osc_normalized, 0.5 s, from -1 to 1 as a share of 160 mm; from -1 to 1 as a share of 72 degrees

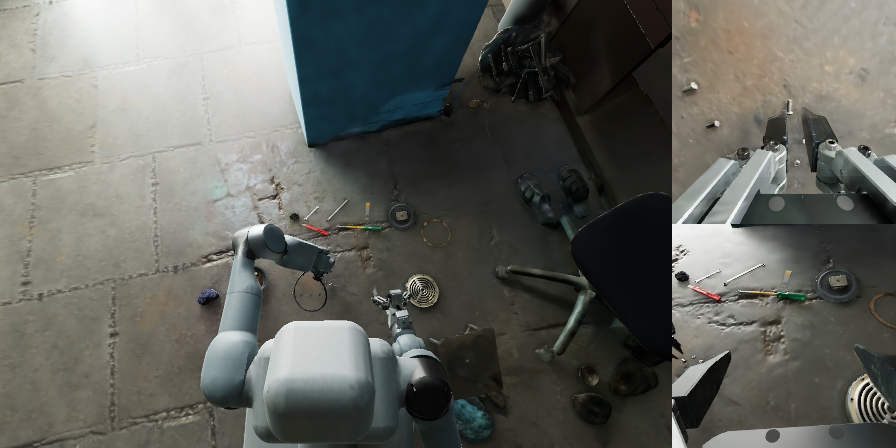R 296 -216 228, 80 11 -59, 14 -99 2, 101. L 368 45 27, 0 0 -100, 93 -36 0, 12. Camera 77 -24 1554, 33 0 -94, 0 -100 0

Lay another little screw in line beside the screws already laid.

[0.000, 0.000, 0.000, 0.000, 0.000, 0.000, -1.00, -0.014, -0.008, -0.060, -0.004, 0.000, 0.110, 0.75]
